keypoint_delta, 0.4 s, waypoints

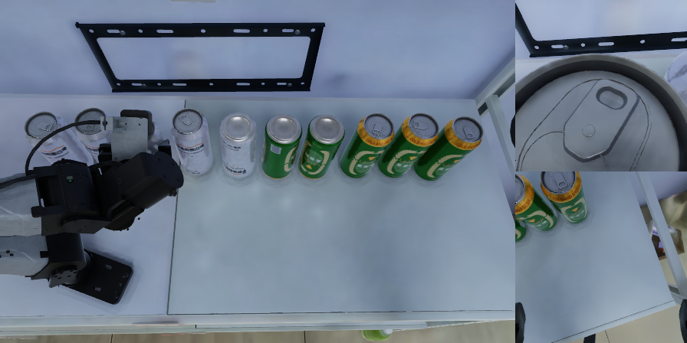R 410 404 175, 13 89 45, 96 1 -29, 98. L -176 582 325, 1 51 86, 100 0 -1, 66. Camera 713, 4 90 43, 100 -4 0

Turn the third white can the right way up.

R500500500495500501504500499 L501514530461481509543485508
